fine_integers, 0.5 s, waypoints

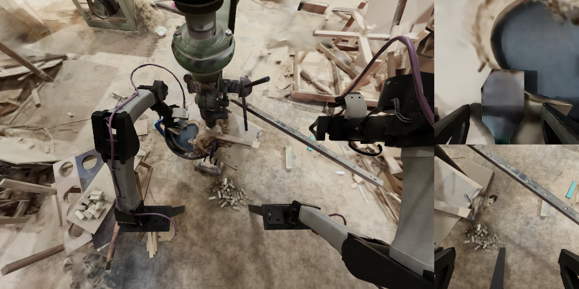R 271 -352 300, 45 1 -89, -1 -100 -1, 90. L 454 196 13, -3 -37 -93, -100 4 2, 61. Camera 64 3 720, 35 -1 -94, -1 -100 1
27130,-35249,29961,-30455,164,-7296,8960,45437,19638,1331,19635,-20394,3621,6113

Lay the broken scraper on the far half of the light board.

27129,-35243,29967,-30453,162,-7298,8960,45437,19638,1331,19632,-20386,3608,0
